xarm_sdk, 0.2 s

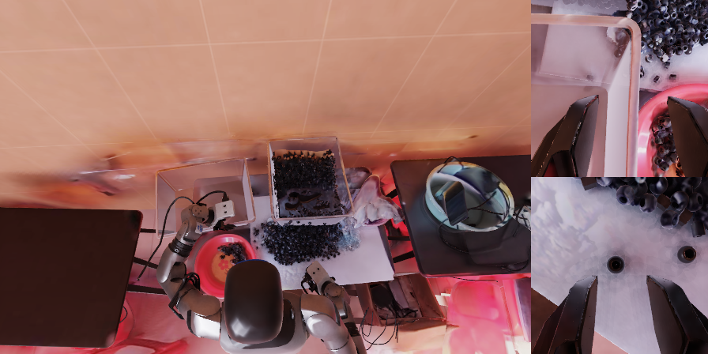R 104 -182 37, 46 32 -83, 57 -82 0, 29. L 294 81 170, 6 -65 -76, -99 -12 3, 42. Camera 23 -13 1073, 43 -3 -90, -7 -100 0
right.set_servo_cartesian([104.1, -182.3, 37.3, -179.9, -33.7, 34.5])
right.set_gripper_position(301)
left.set_servo_cartesian([294.0, 81.0, 169.9, 177.9, -40.8, -81.9])
left.set_gripper_position(441)

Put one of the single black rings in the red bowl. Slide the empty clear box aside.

right.set_servo_cartesian([103.9, -179.6, 38.9, -180.1, -34.2, 34.9])
right.set_gripper_position(293)
left.set_servo_cartesian([302.2, 77.8, 172.7, 178.8, -39.9, -84.0])
left.set_gripper_position(437)
